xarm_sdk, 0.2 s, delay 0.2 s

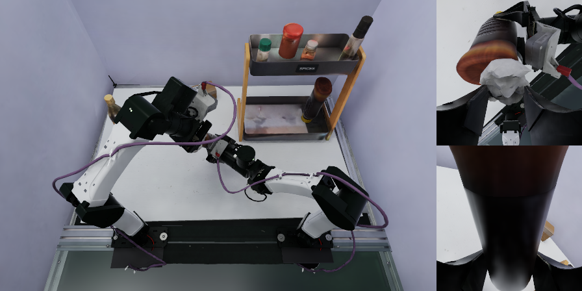R 307 41 184, 66 75 -7, 67 -54 50, 54. L 225 92 334, 42 -42 -80, -72 -70 -1, 49. Camera -161 19 949, 51 0 -86, 0 -100 0
right.set_servo_cartesian([307.0, 40.7, 184.1, 98.3, -59.7, 131.4])
right.set_gripper_position(486)
left.set_servo_cartesian([225.1, 92.3, 333.8, -179.2, -36.4, -46.1])
left.set_gripper_position(437)

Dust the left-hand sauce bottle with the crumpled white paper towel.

right.set_servo_cartesian([306.4, 42.8, 194.6, 93.5, -60.2, 135.9])
right.set_gripper_position(132)
left.set_servo_cartesian([238.6, 97.2, 339.4, -180.1, -39.0, -43.0])
left.set_gripper_position(54)
